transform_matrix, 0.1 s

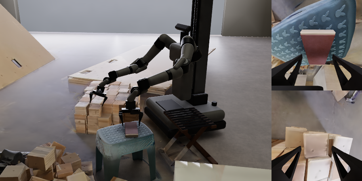R 626 -133 245, 36 18 -92, 89 -36 28, 89. L 539 441 333, 7 24 -97, -96 27 0, 89. Camera 972 1779 1050, -31 -89 -34, -95 33 0
right matrix: 0.279 0.890 0.359 0.626 0.917 -0.359 0.176 -0.133 0.285 0.280 -0.917 0.245; gripper: 0.089
left matrix: -0.258 -0.964 0.067 0.539 -0.932 0.266 0.245 0.441 -0.254 0.000 -0.967 0.333; gripper: 0.089

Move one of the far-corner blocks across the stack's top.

right matrix: 0.280 0.890 0.361 0.627 0.915 -0.361 0.180 -0.133 0.290 0.280 -0.915 0.230
left matrix: -0.265 -0.962 0.060 0.538 -0.932 0.272 0.238 0.438 -0.246 0.007 -0.969 0.317
